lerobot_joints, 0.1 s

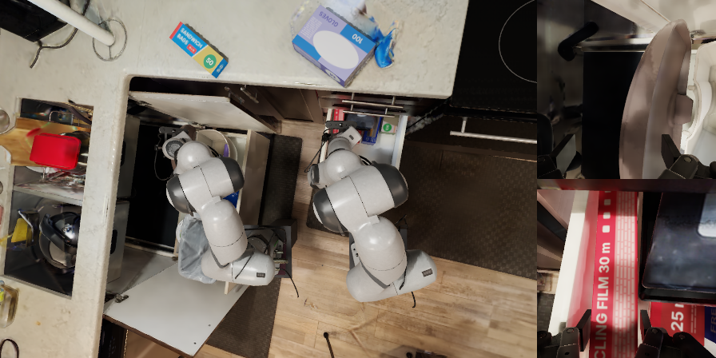R joints 21 40 2 -143 19 205 8, 490 -97 474, 38 2 -92, -9 -99 -6, 52. L joints -4 48 37 -125 -40 187 64, 448 703 567, 11 58 -81, -7 -81 -59, 88. Camera 302 -92 1775, -1 24 -97, -2 -97 -24
{"right_j1.pos": 21.0, "right_j2.pos": 40.4, "right_j3.pos": 1.8, "right_j4.pos": -142.5, "right_j5.pos": 19.1, "right_j6.pos": 205.3, "right_j7.pos": 8.3, "right_grip.pos": 59, "left_j1.pos": -4.2, "left_j2.pos": 48.4, "left_j3.pos": 37.0, "left_j4.pos": -124.8, "left_j5.pos": -40.3, "left_j6.pos": 187.0, "left_j7.pos": 64.0, "left_grip.pos": 99}

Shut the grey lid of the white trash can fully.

{"right_j1.pos": 20.7, "right_j2.pos": 40.5, "right_j3.pos": 2.1, "right_j4.pos": -142.6, "right_j5.pos": 18.9, "right_j6.pos": 205.6, "right_j7.pos": 8.4, "right_grip.pos": 60, "left_j1.pos": -4.3, "left_j2.pos": 47.9, "left_j3.pos": 37.0, "left_j4.pos": -125.2, "left_j5.pos": -40.3, "left_j6.pos": 187.1, "left_j7.pos": 64.1, "left_grip.pos": 100}
